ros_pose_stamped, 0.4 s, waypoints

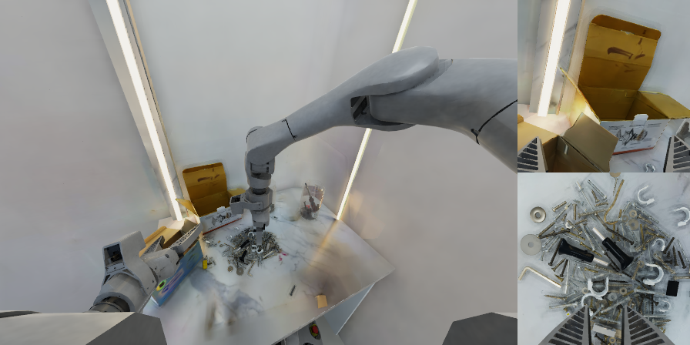R 287 24 66, 1 -1 -100, 100 2 1, 31. L 211 268 188, 93 2 -37, 14 -94 30, 119. Base. Camera -119 24 603, 86 0 -51, 0 -100 0
right_pose: {position: {x: 0.2870, y: 0.0237, z: 0.0655}, orientation: {x: 0.699, y: 0.715, z: 0.002, w: 0.006}}
right_gripper: {position: 0.0309}
left_pose: {position: {x: 0.2111, y: 0.2683, z: 0.1877}, orientation: {x: 0.815, y: 0.142, z: 0.555, w: 0.086}}
left_gripper: {position: 0.1188}
base: {forward: 0.0000, left: 0.0000, turn_left: 0.000}

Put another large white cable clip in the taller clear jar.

right_pose: {position: {x: 0.2758, y: 0.0409, z: 0.0469}, orientation: {x: 0.711, y: 0.703, z: 0.000, w: 0.001}}
right_gripper: {position: 0.0313}
left_pose: {position: {x: 0.2110, y: 0.2683, z: 0.1880}, orientation: {x: 0.815, y: 0.142, z: 0.556, w: 0.086}}
base: {forward: 0.0000, left: -0.0003, turn_left: -0.001}
